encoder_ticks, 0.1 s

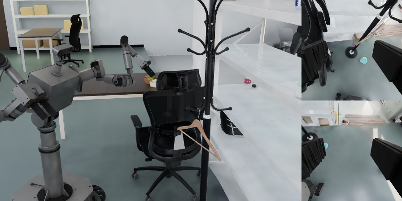R joints 158 15 -55 -106 101 122 25, 517 -525 1219, 73 -3 -68, 18 -95 24, 72. L joints -36 93 -105 -109 62 148 22, 625 423 1169, 72 2 -70, 24 -95 21, 72. Base. Camera 1395 -1514 1739, -35 87 -34, 93 37 0
3847,2215,1422,838,3192,3435,2329,72,1636,3105,854,813,2750,3735,2304,72,0,0,2048

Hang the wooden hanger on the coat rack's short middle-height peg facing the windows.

3847,2215,1422,838,3192,3435,2329,72,1636,3105,854,813,2750,3735,2303,72,7,-7,2048
